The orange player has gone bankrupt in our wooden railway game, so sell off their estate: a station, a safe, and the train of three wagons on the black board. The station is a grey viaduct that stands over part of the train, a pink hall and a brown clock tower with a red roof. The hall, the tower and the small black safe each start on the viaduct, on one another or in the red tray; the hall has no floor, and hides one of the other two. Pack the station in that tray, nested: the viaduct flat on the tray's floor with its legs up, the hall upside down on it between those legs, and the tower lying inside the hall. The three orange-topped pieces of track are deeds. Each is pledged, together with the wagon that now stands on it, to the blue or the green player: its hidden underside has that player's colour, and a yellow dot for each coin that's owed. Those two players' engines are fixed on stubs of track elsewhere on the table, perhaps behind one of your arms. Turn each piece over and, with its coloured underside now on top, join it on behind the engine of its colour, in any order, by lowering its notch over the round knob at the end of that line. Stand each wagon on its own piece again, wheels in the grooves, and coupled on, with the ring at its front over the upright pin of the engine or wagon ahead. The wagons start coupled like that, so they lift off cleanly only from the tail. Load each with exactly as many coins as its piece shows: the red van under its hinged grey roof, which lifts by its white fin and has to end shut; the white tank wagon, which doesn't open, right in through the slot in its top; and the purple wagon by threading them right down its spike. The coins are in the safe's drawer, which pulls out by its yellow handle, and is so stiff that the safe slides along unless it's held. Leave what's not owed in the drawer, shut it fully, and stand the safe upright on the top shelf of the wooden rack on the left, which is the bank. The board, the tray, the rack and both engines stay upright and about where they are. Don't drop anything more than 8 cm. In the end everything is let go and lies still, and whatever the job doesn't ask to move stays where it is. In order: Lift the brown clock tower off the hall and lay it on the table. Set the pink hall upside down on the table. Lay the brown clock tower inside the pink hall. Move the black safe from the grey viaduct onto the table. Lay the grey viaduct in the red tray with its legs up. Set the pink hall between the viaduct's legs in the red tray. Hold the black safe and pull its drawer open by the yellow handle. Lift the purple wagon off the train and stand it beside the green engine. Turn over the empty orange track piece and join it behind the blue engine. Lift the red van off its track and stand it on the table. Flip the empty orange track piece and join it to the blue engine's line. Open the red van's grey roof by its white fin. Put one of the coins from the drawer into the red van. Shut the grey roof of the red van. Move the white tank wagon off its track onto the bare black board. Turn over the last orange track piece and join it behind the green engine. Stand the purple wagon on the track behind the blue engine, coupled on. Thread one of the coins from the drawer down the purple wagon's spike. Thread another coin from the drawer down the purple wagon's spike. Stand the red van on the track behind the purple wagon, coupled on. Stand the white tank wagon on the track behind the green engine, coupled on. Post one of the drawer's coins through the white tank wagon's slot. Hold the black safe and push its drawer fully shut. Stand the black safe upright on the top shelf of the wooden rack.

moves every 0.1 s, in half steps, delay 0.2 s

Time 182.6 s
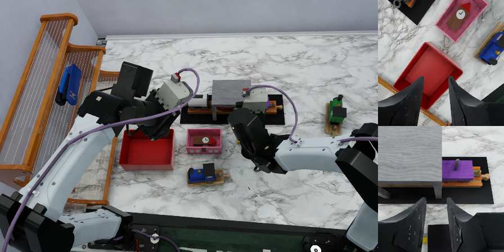C559 R521697373509536593600497492030 L462674353538583540558512420034

R506502505501504498500
R498502504498500499500
R498502504
R498502504
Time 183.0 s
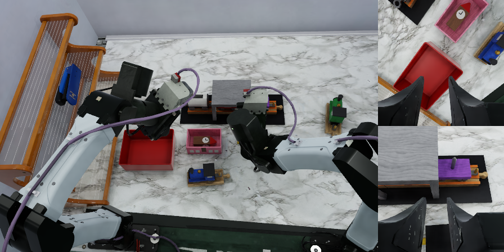C559 R522697374510535593600497490030 L462674353538583540558512420034

R498502504
R498502504
R498502504
R498502504
R498500504
R498498504
R498498504
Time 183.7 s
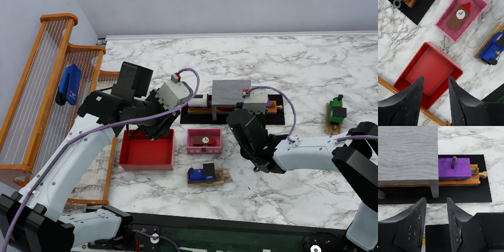C559 R522697374510536593599496491030 L462674353538583540558512420034

R498498504
R498498504
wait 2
R497504519504498502500
R496508530
R494510535505498503500
R494506535507498504500
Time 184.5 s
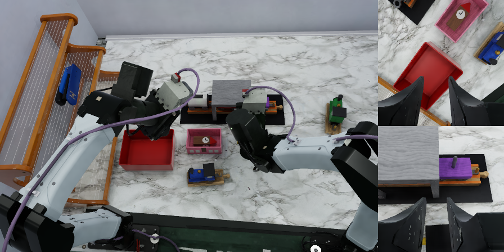C559 R521699374510537593600496491030 L462674353538583540558512420034

R490498529507496504500
R491494527507496504500
R488494523507496504500
R490494524507496504500
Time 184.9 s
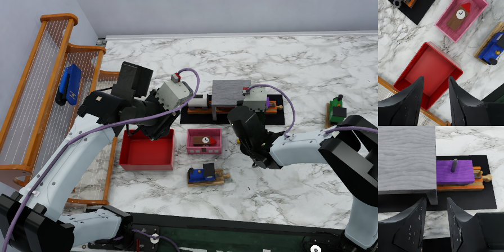C559 R522702378511537592599496490030 L462674353538583540558512420034

R491494518505496503500
R494490513505498503500
R496490507
R499492502504500502500
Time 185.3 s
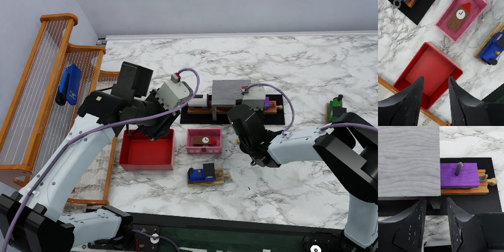C559 R522703380510537593600497491030 L462674353538583540558512420034

R499492502
R499494502
R499494502
R499494502
R499494502
R499494502
R499494502
R499494502
R500494500
R500496500
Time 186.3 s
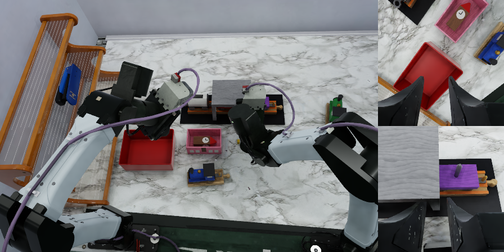C559 R522703381510536593600498491030 L462674353538583540558512420034

hold
hold
hold
R503498499501500498470
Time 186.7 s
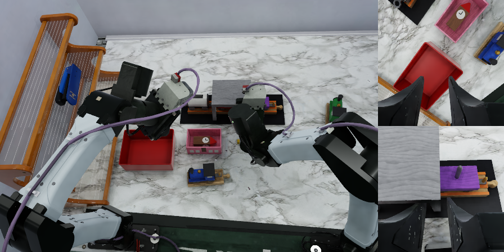C559 R522702381510535593600498491030 L462674353538583540558512420034

R503500499501500498470
R503500499500500500481
R504502497499500497489
R504502497499500497489
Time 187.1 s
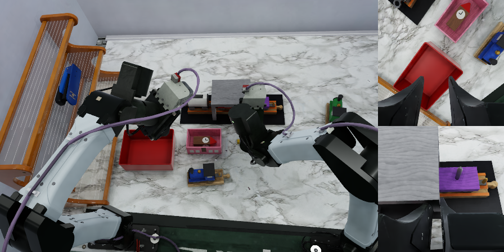C559 R521702381509535593600498491012 L462674353538583540558512420034

R502502496499500497489
R503474495501500498490 L511478505502490483500
R504446493504502497490 L519456512501482467500
R504422493 L524434514494466445500
R503398495502502501490 L526420515488454431500
R499376497504504504490 L527410509474446418500
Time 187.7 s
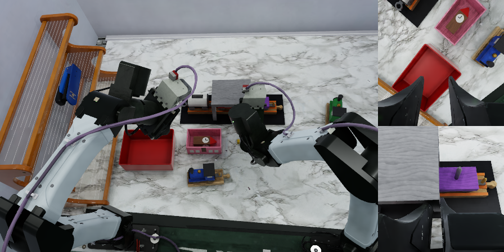C559 R522701380510536593600496491012 L463670354543579544564507424034

R499368497504504504490 L529406501465444409500
R504374491 L526390497460448402500
R507382486 L526378493460452397500
R482396482503498521490 L524362483457460393500
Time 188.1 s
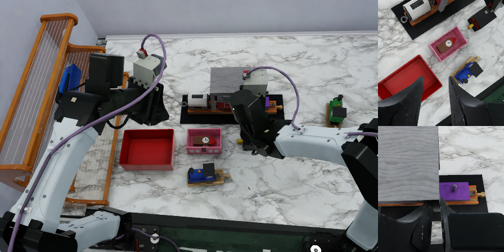C559 R521683382509533594600499491012 L463657356556565552580473447034

R452404480509494545490 L521352477456466393500
R420428468511488575490 L514340464452474391500
R395444460511484598490 L507334454450482390500
R383440452511480615490 L509342442449492396500
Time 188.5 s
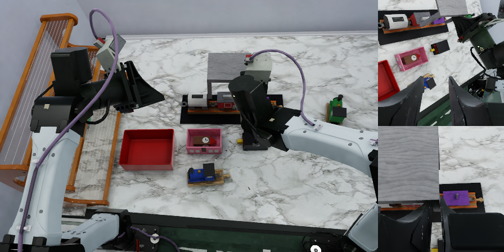C559 R517671380504532595599511492012 L463637356569543558566430473034

R381434447510480626490 L510350436448500402500
R385418440505476632490 L534404459459504430500
R389398435503474636490 L553454489469506455500
R399384425500470639490 L547490508479504476500
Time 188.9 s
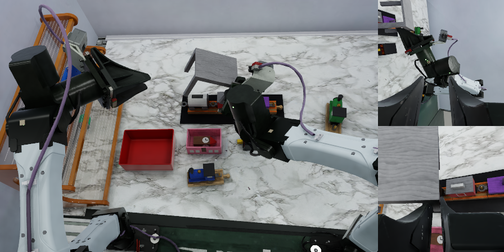C559 R502668374482527595583556500012 L462615349578520559529405493034

R409374418497466640490 L528512521482500487500
R422374411491462634490 L501522530483492494500
R435372407489458629490 L493524528486492497500
R454382414488460613490 L495526524487494500500
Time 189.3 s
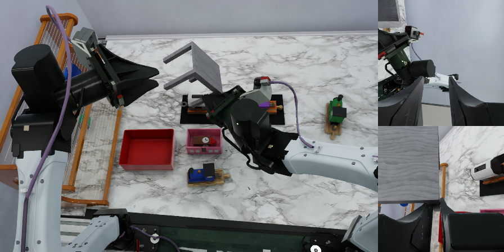C559 R488658365460512591539592505012 L469611346583515554520402497034

R467390419489462597490 L495526524488494501500
R483412440494472571490 L495526522488494501500
R494432459498482548490 L495526522489496499500
R500454478500490527490 L495526522489496499500
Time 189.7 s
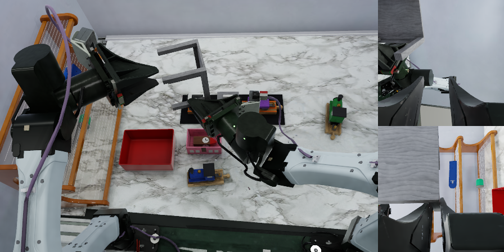C559 R482648356446498584496600500012 L469611346583515554520402497034

R503472490502496514490 L496526521489496499500
R503480490502496510490 L496526521489496499500
R503478490503496508490 L496526521489496499500
R503478490503496508490 L495526522489496499500
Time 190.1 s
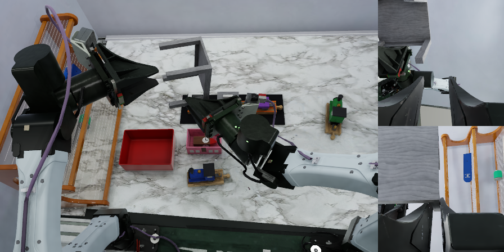C559 R481646355445494584488599499012 L469611346583515554520402497034

R503478490503496508490 L495526522489496499500
R503480490503496508490 L496526521489496499500
R501478489503496508490 L496526521489496499500
R503480490503496508490 L496526521491496500500
R503480490503496508490 L496526521491496500500
R503480490503496508490 L496526521490496502500
R503480490503496508490 L496526521490496502500
R501480489504496506490 L495526522489496499500
R501482489504496506490 L496526521491496500500
R503482490504496506490 L496526521491496500500
R503482490504496506490 L496526521491496500500
R501482489502496505490 L496526521491496500500
R501482489502496505490 L496526521491496500500
R503484490502496505490 L495524520491496500500
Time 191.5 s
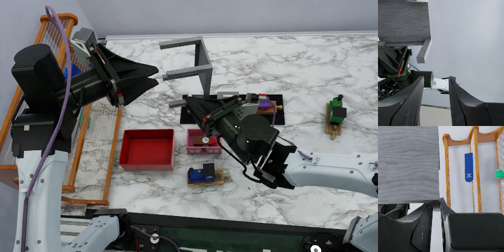C559 R482645355445494583487599499012 L469611347583515554519402498034

R502484492502496505490 L496516516493496501500
R501482489502496505490 L497508510
R501482489502496505490 L497502505
R502484492502496505490
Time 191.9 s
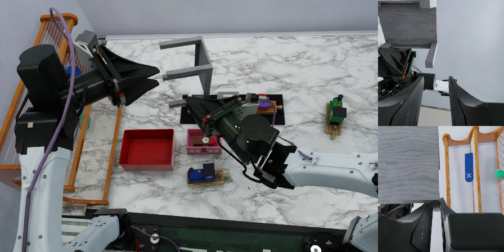C559 R482645355445494583487599499012 L469614349582517555520402502034

R500484491502496505490
R500490496501498503490 L509510513498500495500
R500498500500500500490 L520518523501502489500
L533524532498502490500
L540518531500502491500
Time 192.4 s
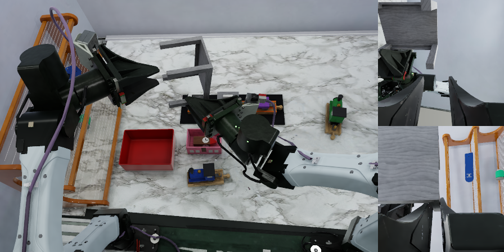C559 R482645355445494583487599499012 L469616350582517555518402503034

L535500524503500495500
L530498520504498496500
L528498516
L527498513
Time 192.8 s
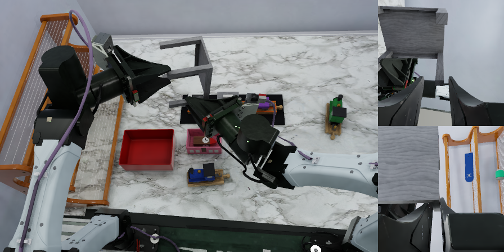C559 R482645355445494583487599499012 L474619354583515554515401504034

L523500512
L517500511
L513500506
L509500504
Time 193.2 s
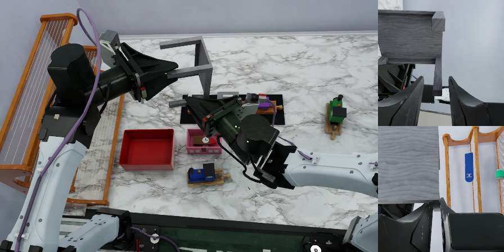C559 R482645355445494583487599499012 L478619355583514554515401504034

L506498496
L503498490503502499500
L503496486
L503496486
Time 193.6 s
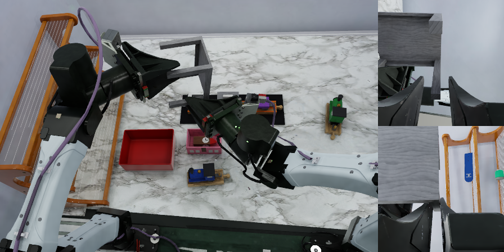C559 R481646355445494584487599499012 L478619356582514555515401504034

L503494486
L503494486
L504496488
L504496488
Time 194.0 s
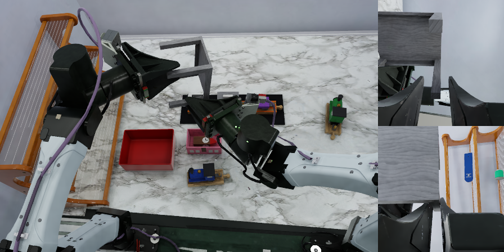C559 R481646355445494584487599499012 L478619355582514555515401503034

L504496488
L504496488
L504496488
L504496488
L504496488
L504498491
L503500495
hold
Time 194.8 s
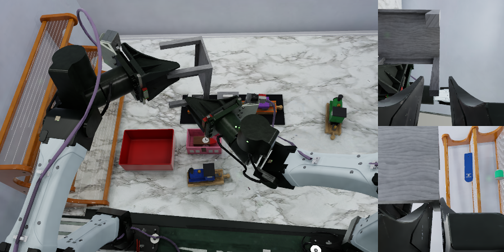C559 R481646355445494584487599499012 L478618354583513555514401502034

hold
L500500500500502500466
L501500498500502500466
L501500498500502500479
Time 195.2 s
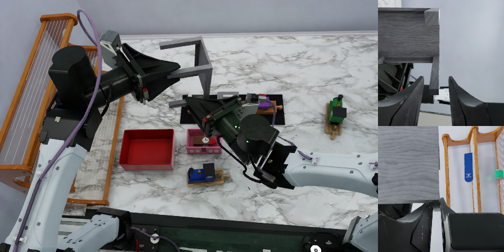C559 R481646355445494584487599499012 L478618354583513555515401502022

L501500498500502500489
L501500498500502500489
L501500498500502500489
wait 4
R500498500500500500519
R500498500500500500519
R500498500500500500517
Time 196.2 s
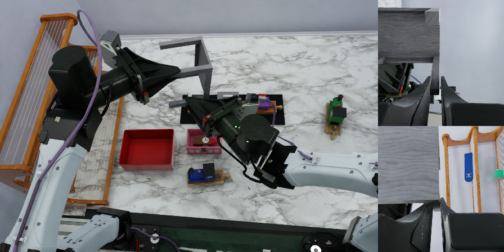C559 R481646355445494583487599499012 L478618354583513555515401502012

R500508500
R498516499
R498516499
R498516499
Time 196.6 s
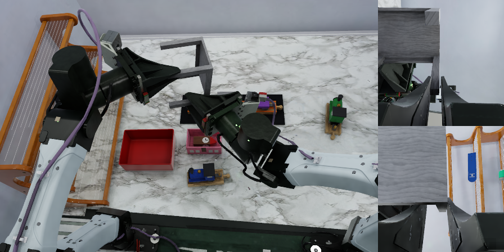C559 R482643355445492583486599500029 L478618354583513554514401502012

R518520482
R538524465497498496500
R556528450498498495500
R564530445499498493500
R541528463498498495500 L500530522496490516490
R519532480499498493500 L501560538495484531490
R500544496496500491500 L497612546489478557490
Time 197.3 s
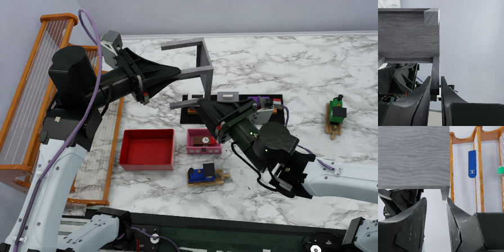C559 R491641347445490583483599501029 L479619353584514553514401503012

R495552502492500489500 L491642540489478575490
R495552502492500489500 L470660519490484596490
R495552502494500490500 L451672500489492611490
R495552502492500489500 L428662479489504620490
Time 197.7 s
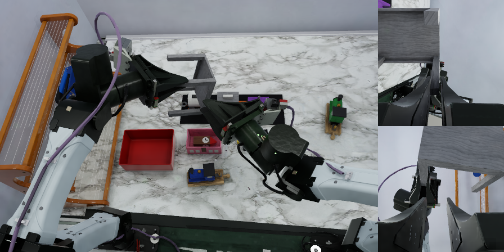C559 R492640347445489583482598502029 L480639358572542555541410514012

R495552502492500489500 L411652464489514624490
R495552502492500489500 L392628448489524624490
R495552502492500489500 L380606440487534623490
R495552502492500489500 L375584437485540615490
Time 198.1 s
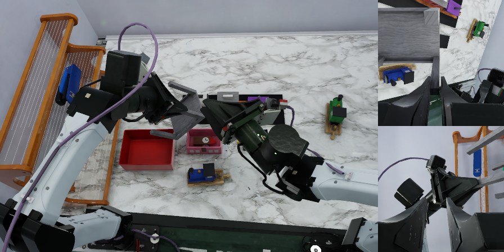C559 R492640347445489583482598502029 L473663354542578546582446517012

R495550502494500490500 L372568438483542610490
R495540502496500491500 L403558458492530579490
R497522501 L432554479502520550490
L455538491504510527490
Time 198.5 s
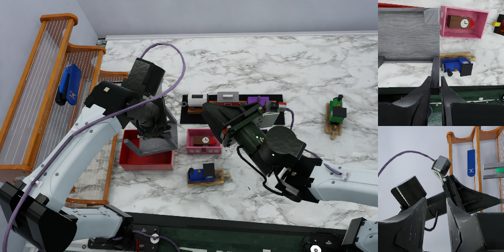C559 R491646347445493583487599499029 L460675345509594533600491501012

L470520498507504517490
L485496508510502507490
L491492509507500504490
L489494504504500504490
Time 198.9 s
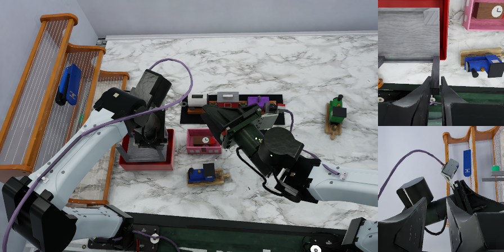C559 R491646347445494583487599499029 L457681343502595532600499497012

L488496501504500506490
L490496502504500506490
L488496501504500506490
L488496501504500506490
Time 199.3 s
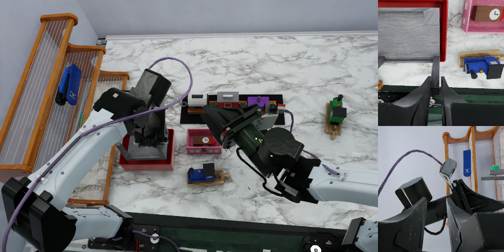C559 R491646347445494583487599499029 L457681344502595532600499497012

L488496501504500506490
L488496501504500506490
L488496501504500506490
L488496501504500506490
L488496501504500506490
L491496500
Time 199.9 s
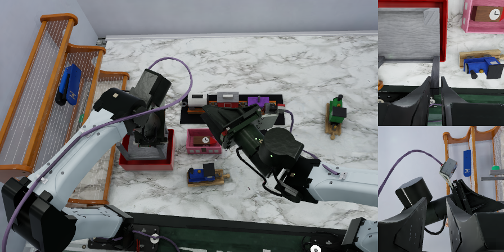C559 R491646347445493583487599499029 L457681344501595532600499497012

L494496499
L495496497
L497496496
L497498496
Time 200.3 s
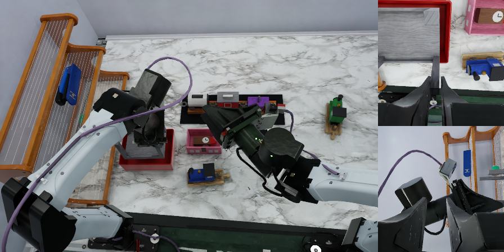C559 R491646347445493583487599499029 L456681344499594534600502497012

L497498496
L497498496
L497498496
L497498496
L497498496
L499498497
L499500497
hold
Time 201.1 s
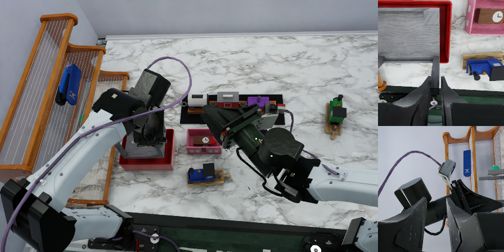C559 R491646347445493583487599499029 L456681344500594534600501497012

hold
L502526496
L502548496496504503490
L502550496
L505548503
L510542512
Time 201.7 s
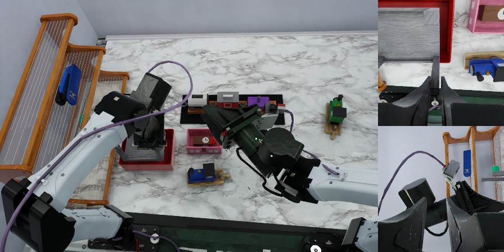C559 R491646347445493583487599499029 L454686342498595531600504496012

L512544513
L511532510
L512526513504500496490
L510524512504500496490
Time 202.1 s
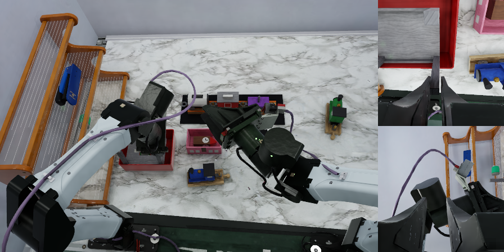C559 R491646347445493583487599499029 L454692342498595531600504495012

L509526509
L507526508
L509524509
L509524509
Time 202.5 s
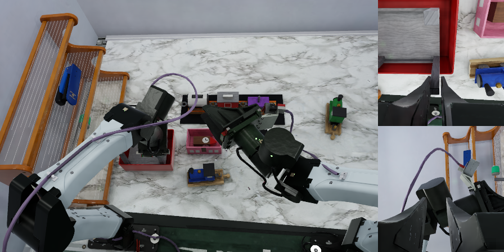C559 R491646347445493583487599499029 L455695343498595532600504495012

L507522508
L508518506
L508512506
L506510505
